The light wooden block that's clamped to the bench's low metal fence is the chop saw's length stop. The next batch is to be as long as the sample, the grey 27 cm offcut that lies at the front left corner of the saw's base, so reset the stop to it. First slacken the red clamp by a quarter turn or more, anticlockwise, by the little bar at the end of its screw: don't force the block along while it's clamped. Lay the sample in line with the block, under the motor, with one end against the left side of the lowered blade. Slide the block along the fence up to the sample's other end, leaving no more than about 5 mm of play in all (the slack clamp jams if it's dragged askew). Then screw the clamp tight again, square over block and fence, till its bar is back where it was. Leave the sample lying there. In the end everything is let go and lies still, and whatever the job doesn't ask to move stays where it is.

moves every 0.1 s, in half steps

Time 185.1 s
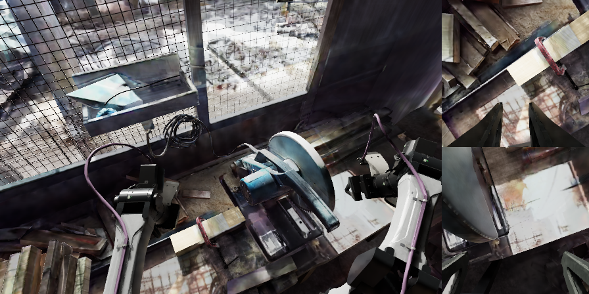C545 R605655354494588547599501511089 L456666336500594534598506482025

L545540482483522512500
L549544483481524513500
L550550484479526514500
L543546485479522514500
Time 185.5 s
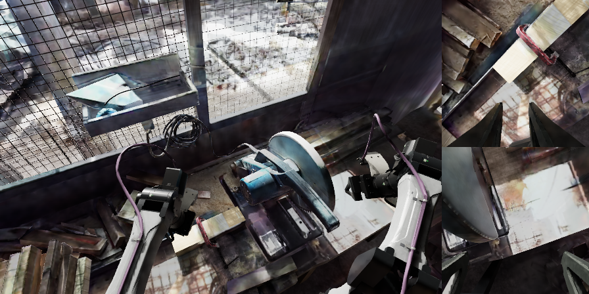C545 R605655354494588547599501511089 L466673334500597526593510465025

L550550484479524514500
L552550484480524516500
L545544484481522513500
L547546483479522514500
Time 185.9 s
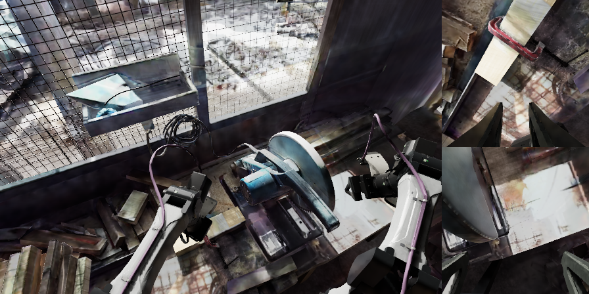C545 R605655354494588547599501511089 L475680332498599517586511449025

L550548484480524516500
L543544485482522515500
L547548483479524514500
L547550483480524516500
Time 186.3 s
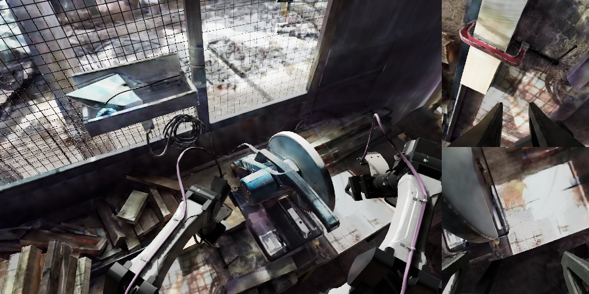C545 R605655354494588547599501511089 L485687331494599509577510437025

L541544483482522515500
L549544483480526516500
L552542484479528514500
L545534488483526512500
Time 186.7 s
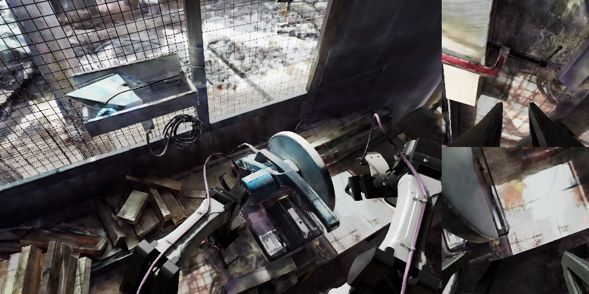C545 R605655354494588547599501511089 L494696328488599500567508426025

L548534487481528513500
L547530488483526512500
L548530487482526510500
L528520484484518510500
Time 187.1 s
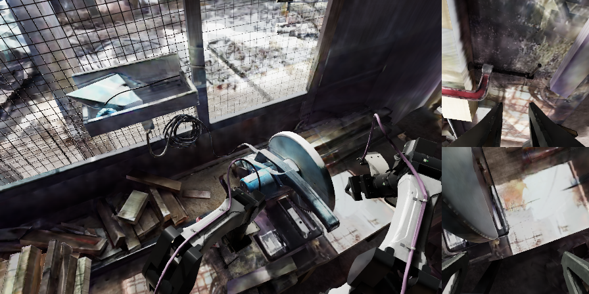C545 R605655354494588547599501511089 L502701328483599496557506418025

L518514485484516510500
L516510486486514509500
L518512485486514509500
L514514480484514510500
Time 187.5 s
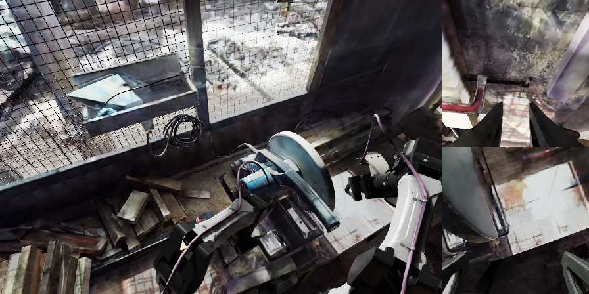C545 R605655354494588547599501511089 L507705328480598494550505413025

L508510480484512510500
L504506482486510509500
L504504482486508509500
L504504482486508509500
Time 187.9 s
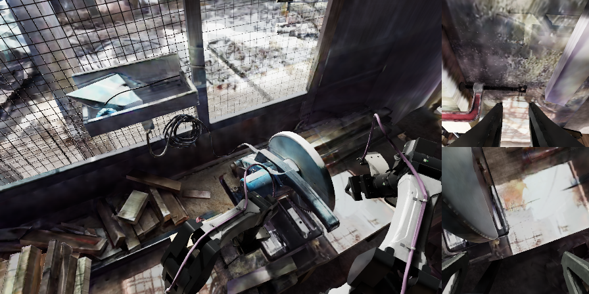C545 R605655354494588547599501511089 L509707327478597493546503411025

L504504482486508509500
L498502482486506509500
L493498481488504508500
L490496482489504506500
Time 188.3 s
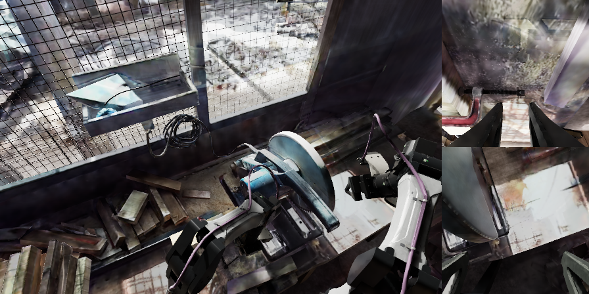C545 R605655354494588547599501511089 L511708327477597492544503410025

L490496482489502506500
L490496482489502506500
L490496482489502506500
L492496484491502505500
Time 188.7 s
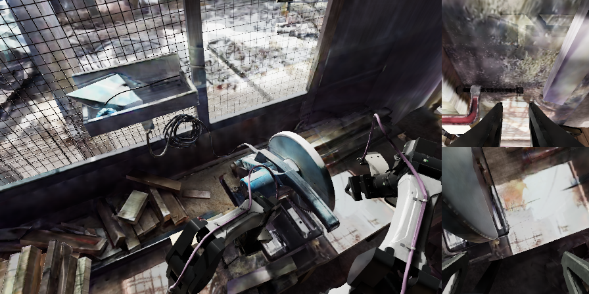C545 R605655354494588547599501511089 L510708326476597490543501410025

L493498487493500505500
L497498492
L499500496
hold
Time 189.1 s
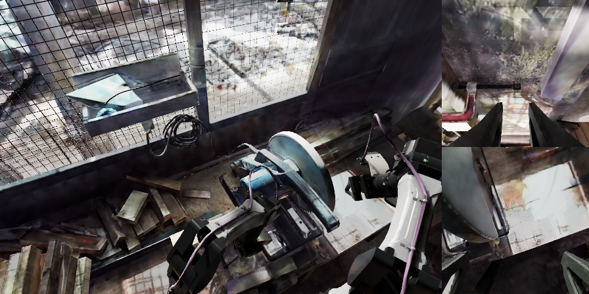C545 R605655354494588547599501511089 L509707325474596487543499410025

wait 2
L497516499
L497532497
L494548496
L494558496
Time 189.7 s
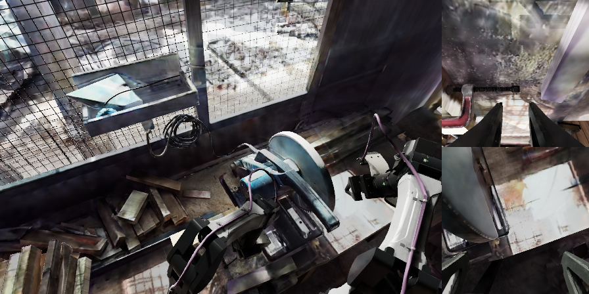C545 R605655354494588547599501511089 L508711324473595486543499410025

L499550503
L504542505
L505526507
L504518505
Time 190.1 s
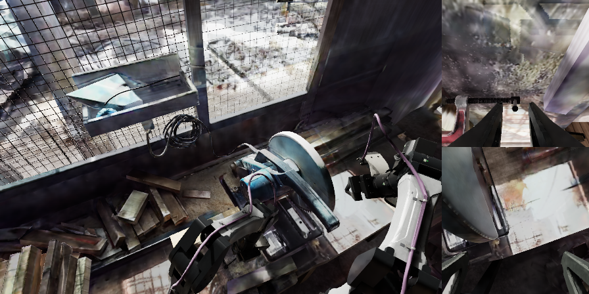C545 R605655354494588547599501511089 L508716324474596487543499410025

L501512502504500499495
L498510501502500499495
L498510501502500499495
L498508501502500499495
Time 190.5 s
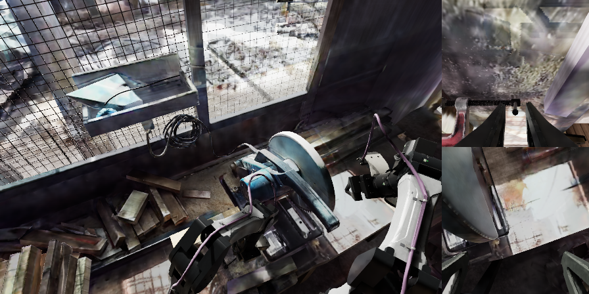C545 R605655354494588547599501511089 L509716324474596487543499410018

L498506501502500499495
L498504501500500500495
L499500503500500500495
L499500503500500500495
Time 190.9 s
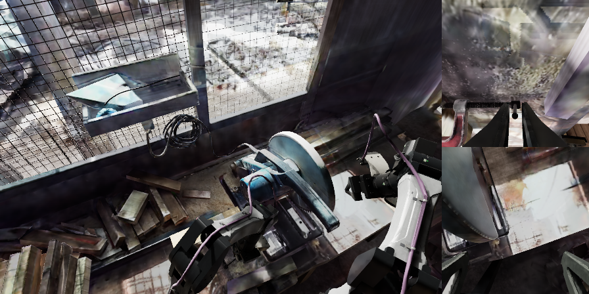C545 R605655354494588547599501511089 L509717324474596487543499410010

L501498502500500500495
L500500500500500500495
L500498500500500500495
hold
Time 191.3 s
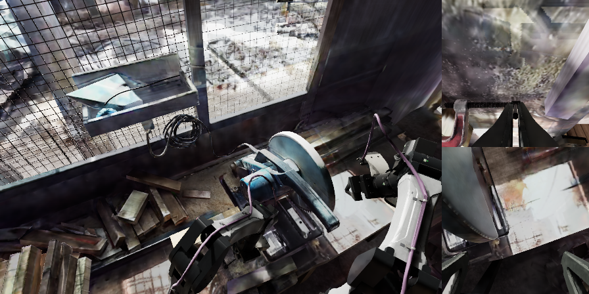C545 R605655354494588547599501511089 L508717324474596488543500410004

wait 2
L500500500500500500509
R478482491503492501500 L497496499
R453464483506486500500 L495492498
R434446475509480501500 L492488494
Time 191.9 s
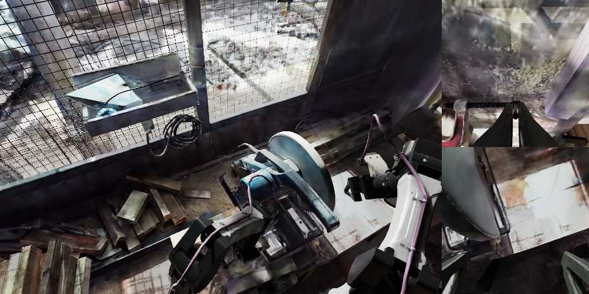C545 R603655353492589546599501514089 L508717324474596488543500410005

R436442476513480500500 L492488494
R426440471513478502500 L487484492
R416448468512474504500 L484480491501500497500
R403452467510468505500 L481476490
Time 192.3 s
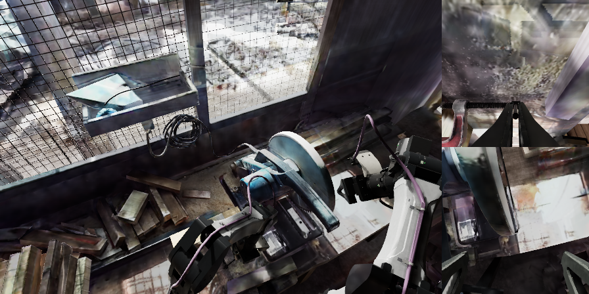C545 R593648349488587548597500524089 L508718324475596488543500410005

R424458472510474505500 L484474491
R421468469508474504500 L481472490
R416478468505472502500 L476472487501500497500
R402484463503466503500 L471472485
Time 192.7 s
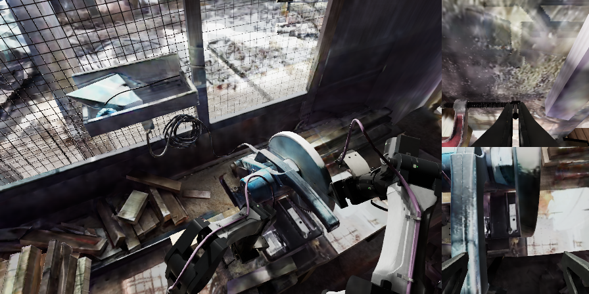C545 R581645346481585548593499538089 L508717324478597490543500410005

R422490466501474504500 L473472484
R424496465502474506500 L472472482499500498500
R420500467500472506500 L468474482499500498500
R406500463499468504500 L465472480501500496500
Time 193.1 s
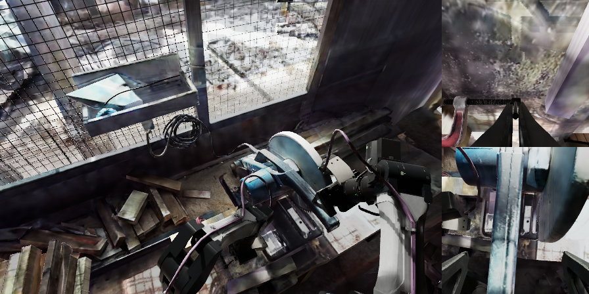C545 R569645342474586545586499552089 L507716323482598491543500410005

R426494471502476506500 L470472481
R430502470499476503500 L468476482500502494500
R430512470496476499500 L467478480503502490500
R422518471495472498500 L465480480504502488500
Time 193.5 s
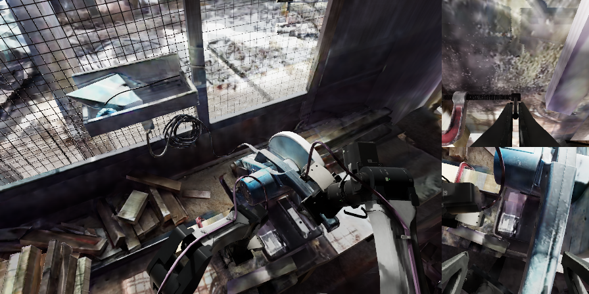C545 R556646337466586538575500566089 L505714322488599494543500410005

R425524476495474491500 L468478482507500483500
R429528481493476487500 L468482482508500480500
R442524487495480487500 L470486481506500481500
R446530492493480486500 L472490482507502478500
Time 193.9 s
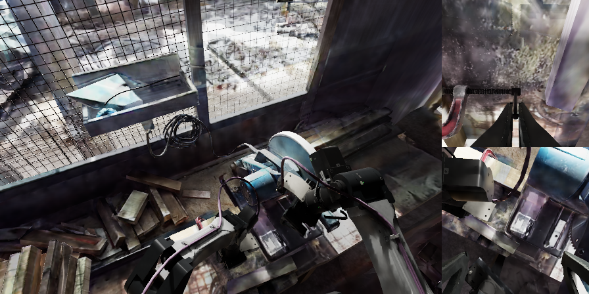C545 R545650333465589529562500578089 L502713321499600499543500410005

R445540494492480484500 L473492484510502475500
R447542495492480484500 L476496485509502478500
R446544496492478484500 L478494487512502474500
R442542497492478484500 L479498488513502472500
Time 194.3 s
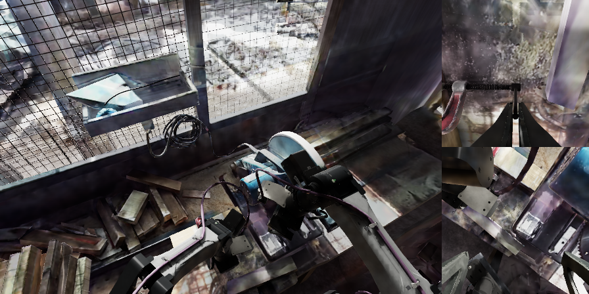C545 R534657331469594518548499588089 L499712319513599506543500410005

R446540498493478486500 L483498489513502472500
R444546503492476484500 L484498491514502467500
R445550507493472481500 L487500492515502465500
R454540508495476485500 L491500493515504469500
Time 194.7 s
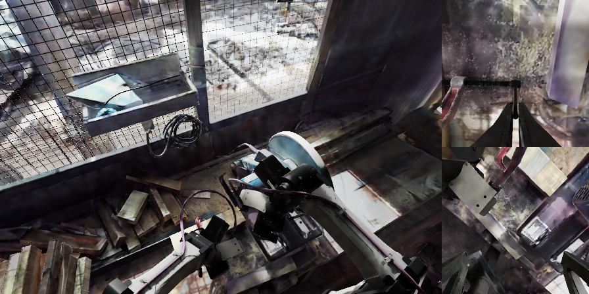C545 R525666331476597508535501594089 L495713318529595513544499410005

R456542514498470484500 L492500494518504466500
R458540519503464484500 L494502494520504461500
R452546526504454482500 L492504494524504453500
R448550533503450480500 L494504494525506451500
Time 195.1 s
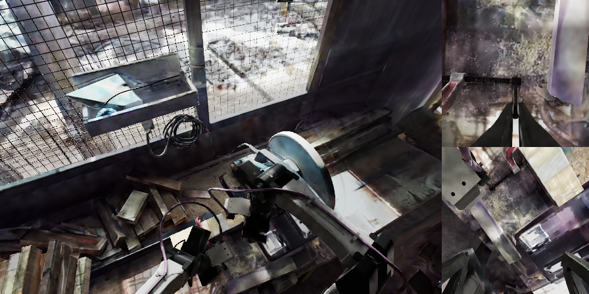C545 R518675333485599501517502598089 L492715316546586522546498411005

R451550541506448481500 L499506496525508451500
R455550541506446481500 L501504497529508449500
R460550544505446479500 L503502497531510449500
R463550545503444480500 L505500496532510448500
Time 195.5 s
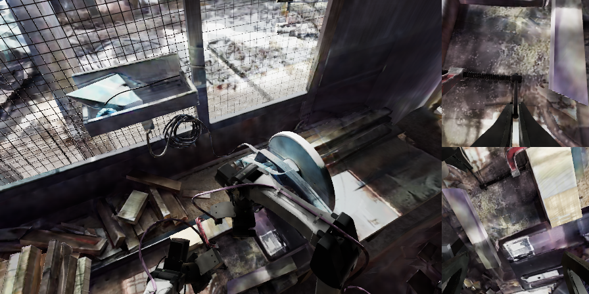C545 R510685340495600499492501600089 L489718315564570531547496412005

R467554550505452479500 L508498497532510453500
R472558552506460481500 L510496499531510455500
R478550546507470483500 L513490500531512461500
R482548551507474485500 L513484500524512472500
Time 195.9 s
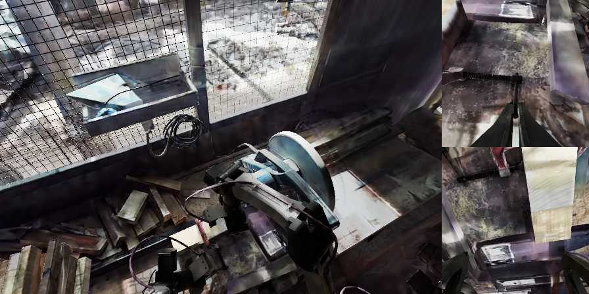C545 R506695348505600500475501597089 L489721315576553537547494412005

R485546552507476485500 L513478502521510482500
R486546552506478487500 L513478500518510490500
R492532537505484490500 L512480498514510491500
R496526531503486490500 L512480498512510492500
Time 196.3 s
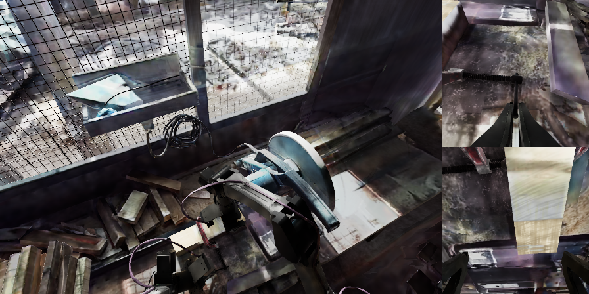C545 R503703354510599503466501594089 L489721315577551538546496411005

R496518529503488490500 L512480498512508492500
R496520529503488490500 L512480498511508490500
R500522523503490490500 L510484499509506490500
R502520518501492491500 L508486497506506494500
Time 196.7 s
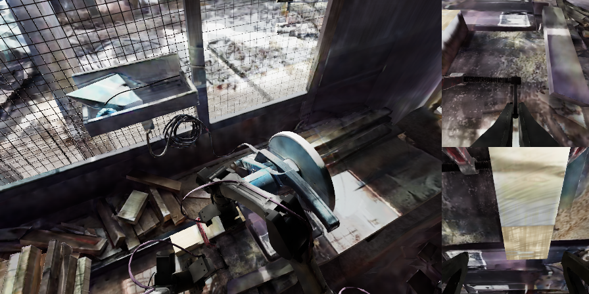C545 R501706358512599505461500592089 L489719315579547538544498410005

R502514518501492491500 L508490497502504495500
R502512518500494494500 L504494499
R503512516500494494500 L504498499
R505514515499494492500
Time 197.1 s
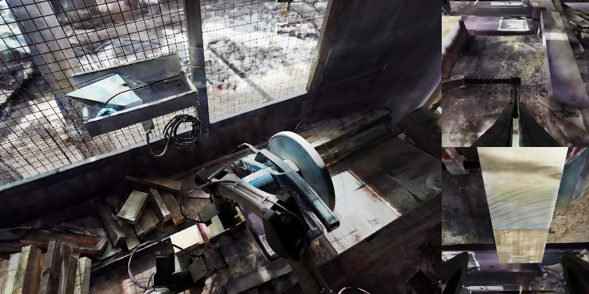C545 R501708360513599506458500591089 L490718315580546538544499410005

R505512513499496492500
R506508511500498494500
R508504506
R510500503
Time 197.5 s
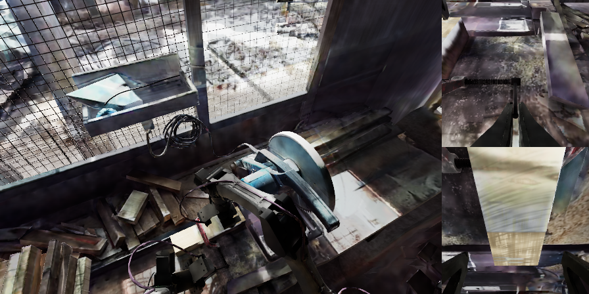C545 R500709361514599507457500590089 L490718315580545538543499410005

R509500501
R509500501
R509500501
R508500499
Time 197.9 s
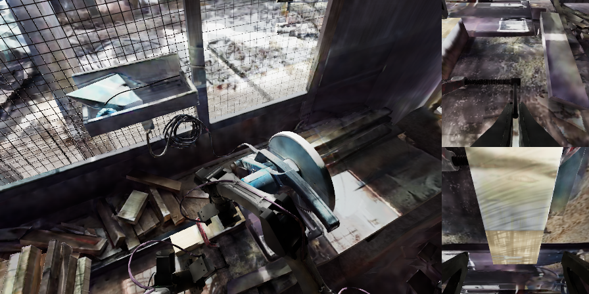C545 R500709362515599508457499590089 L490718315581545538543499410005

R508502497
R505502496
hold
hold
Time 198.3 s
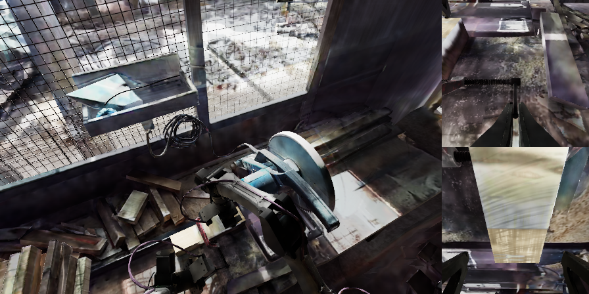C545 R501709361516598507457501590089 L490718315581545538543499410005

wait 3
R516518509501500496500
R532538518504500492500
R547556526506500487500
R557566529507500485500
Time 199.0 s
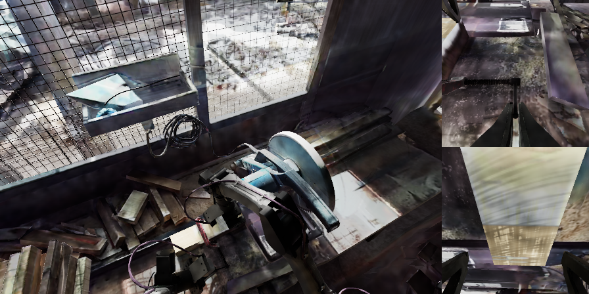C545 R507714363521598506458503591089 L490718315581545538543499410005

R545550531507498491500
R533534528507498495500
R526522525506498500500
R526518520
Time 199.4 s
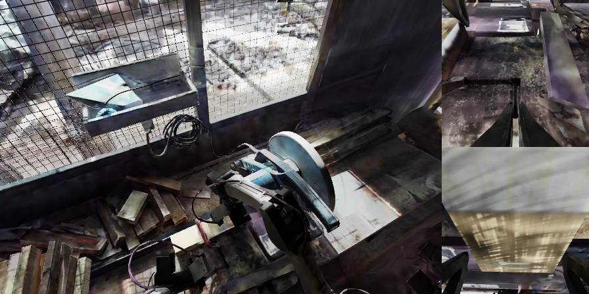C545 R513720367524597508458503591089 L490718315581545538543499410005

R519514510
R509506507
R501500504504498501460
R498498501503498501460
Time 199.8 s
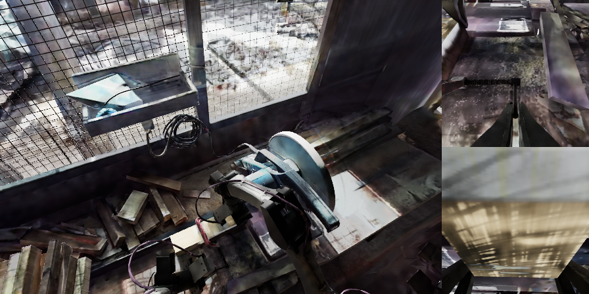C545 R515721368524597509458502591070 L490718315581545538543499410005

R500498500503498501460
R499498498503498501460
R499498498503498501460
R499498498503498501460
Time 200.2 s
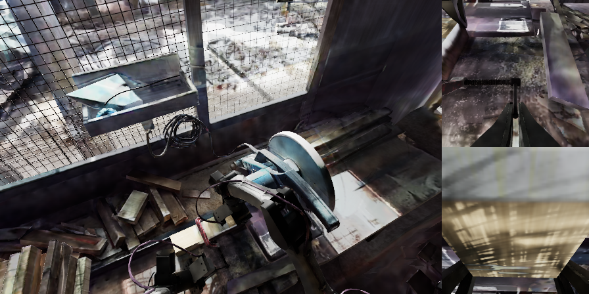C545 R515721368524597509458502591070 L490718315581545538543499410005

R489498493
R479498488
R471498485
R462498482
R454498478
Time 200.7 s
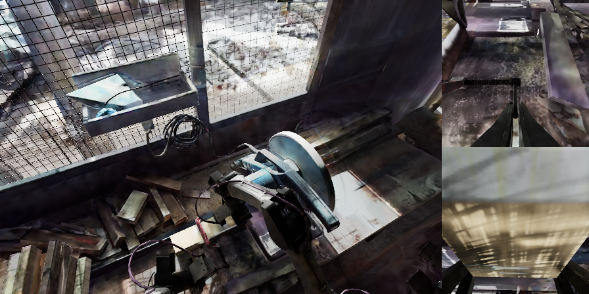C545 R515721368526596510457502590070 L490718315581545538543499410005

R449498476
R444496473
R449498476496502508490
R451496477496502508490
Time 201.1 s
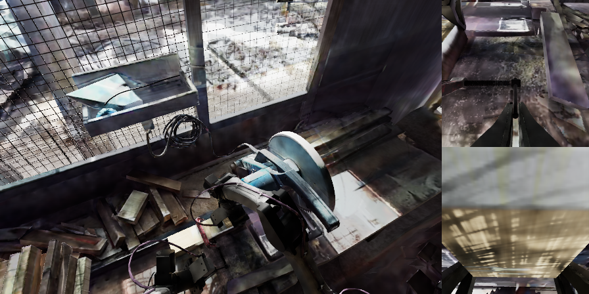C545 R512721367528595512457501590070 L490718315580546538543499410005

R451498477497502510490
R449498476497502510490
R447496476495502510490
R451498477495502510490
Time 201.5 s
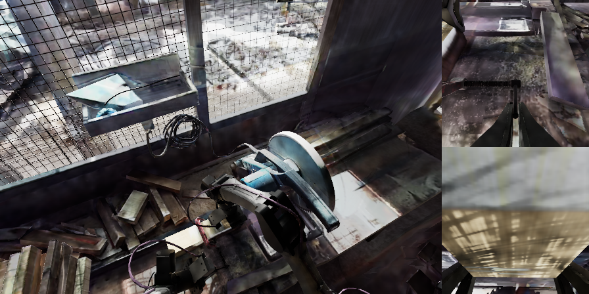C545 R510721366529595512457502590070 L490718315580546538543499410005

R457498479495502510490
R459498481496502512490
R462498484495502510490
R467498484495502510490
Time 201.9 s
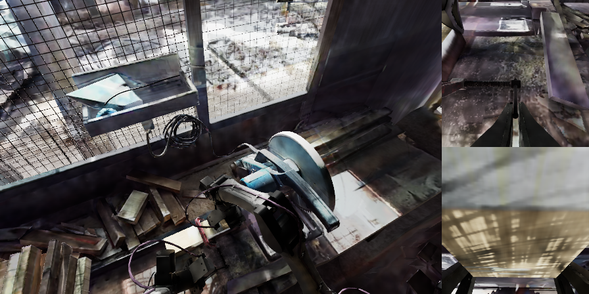C545 R509721366529595512457501590070 L490718315580546538543499410005

R467496484495502510490
R467498486495502510490
R470498487497502510490
R480498490497502510490
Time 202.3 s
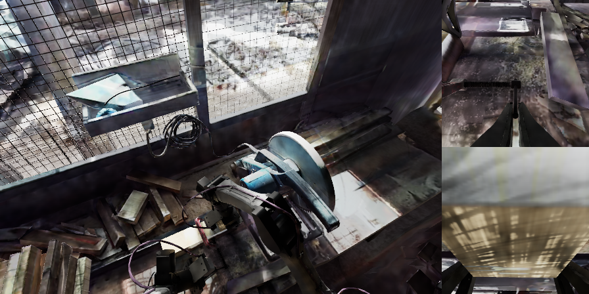C545 R505721364526596511457501590070 L490718315580546538543499410005

R492498496
hold
hold
hold
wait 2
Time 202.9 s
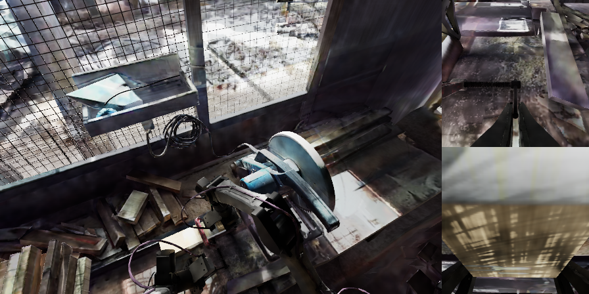C545 R505721364525596511457501591069 L490718315580546538543499410005

R503498501499500503521 L500500500500500500520
R501498502501500502521 L500500500500500500520
R501498502500500500519 L497500503503500501512
R512496509506498494500 L492500513506496504500
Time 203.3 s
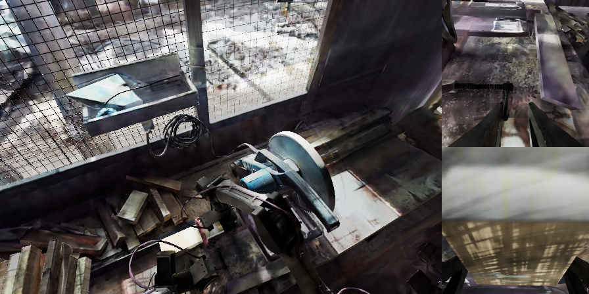C545 R503722362520598507458502591089 L491718313582545535541495409024

R519494512507498491500 L492500513506496504500
R519494512509498488500 L493500511506496504500
R518464508507498489500 L476458511506496504500
R517436505506498492500 L458418508506496504500
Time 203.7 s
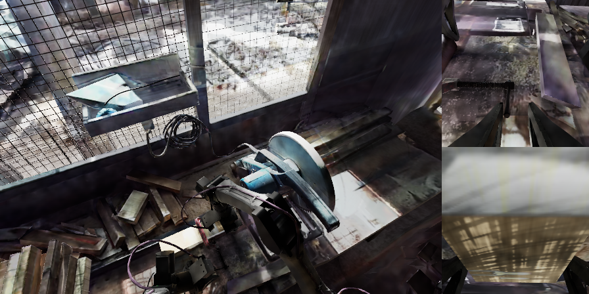C545 R503721363522597508458502591089 L489716315581545538543498410024

R517422488504500494500 L439410513503500508500
R517418471 L434438498489506510500
R521430457501502497500 L437480478471508508500
R526456431 L441494472474510509500
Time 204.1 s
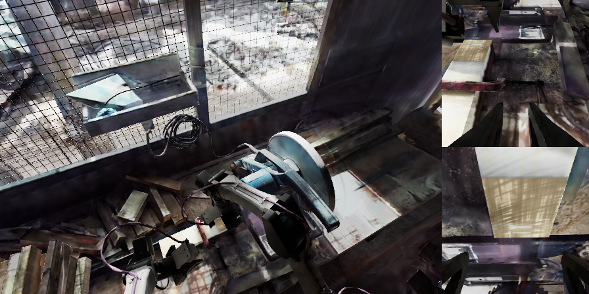C545 R505708360520597511457498590089 L476704321577549541547501412024

R529482415494506496500 L440484481485512512500
R530494405493508498500 L435484491489512517500
R516496433496508501500 L453492487488512515500
R505494437499508504483 L453498487486510515476
